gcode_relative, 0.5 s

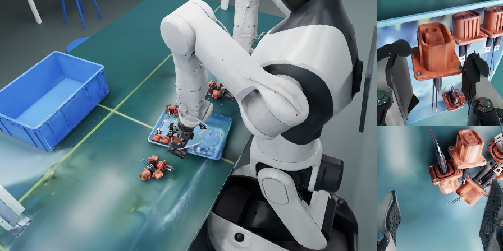R 289 -230 94, 28 -14 -95, 95 14 26, 67. L 343 143 88, 36 -3 -93, 92 20 35, 38. Camera -48 752 980, 32 -58 -75, -88 -48 0

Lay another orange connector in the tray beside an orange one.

T1 G91 G1 X33.7 Y-15.9 Z-14.0 A12.3 B13.9 C-0.8 S57.0
T2 G91 G1 X15.2 Y-20.6 Z-14.1 A-1.9 B0.2 C-0.3 S24.7
